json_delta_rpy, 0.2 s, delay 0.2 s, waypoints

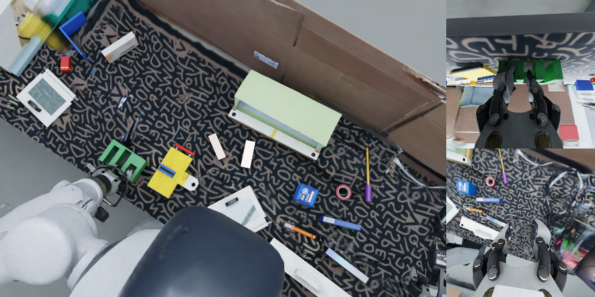R 331 -446 236, 50 18 -85, 34 -94 0, 41. L 152 339 30, 51 -2 -86, 3 100 0, 21. Camera 185 14 1272, 14 9 -99, 53 -85 0

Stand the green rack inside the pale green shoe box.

{"right": {"position": {"x": -0.1, "y": -0.1, "z": 0.3}, "rotation": {"roll": 0.0, "pitch": 0.1, "yaw": 0.0}, "grip": 0.33}, "left": {"position": {"x": 0.5, "y": -0.5, "z": -1.8}, "rotation": {"roll": 0.1, "pitch": 0.0, "yaw": 0.4}, "grip": 0.00}}
